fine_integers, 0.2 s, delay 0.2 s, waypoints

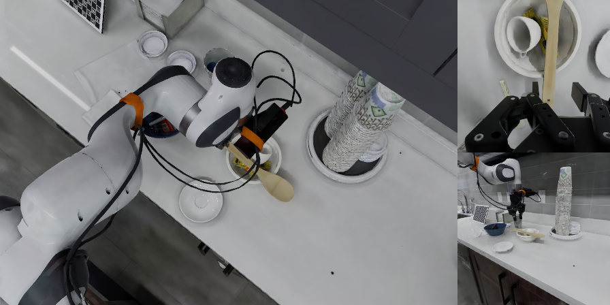R 649 -37 146, 0 0 -100, -100 7 0, 48. Camera 344 -266 1192, 24 19 -95, 61 -79 0
64943,-3745,14572,21415,-22983,22,4841

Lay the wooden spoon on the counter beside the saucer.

64691,-148,10572,21379,-23000,34,4798
